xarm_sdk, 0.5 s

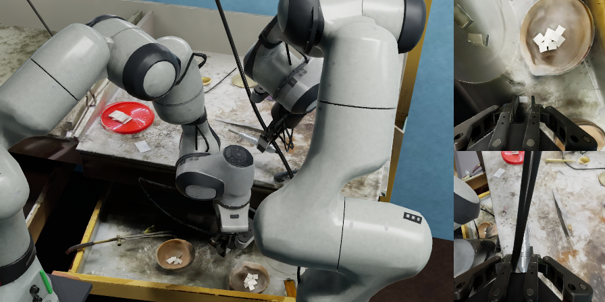R 571 -76 66, 13 41 -90, 95 -31 0, 25. L 432 -11 -190, 9 11 -99, -92 40 -4, 31. Camera -667 -316 1025, 76 21 -61, 27 -96 0
right.set_servo_cartesian([570.5, -75.9, 66.4, 180.0, -25.3, 71.7])
right.set_gripper_position(244)
left.set_servo_cartesian([432.2, -11.2, -189.8, -177.9, 8.1, -113.2])
left.set_gripper_position(298)

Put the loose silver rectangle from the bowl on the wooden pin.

right.set_servo_cartesian([570.4, -75.5, 66.6, 180.1, -25.4, 71.6])
right.set_gripper_position(0)
left.set_servo_cartesian([436.9, -7.1, -192.4, -176.7, 7.8, -111.6])
left.set_gripper_position(300)
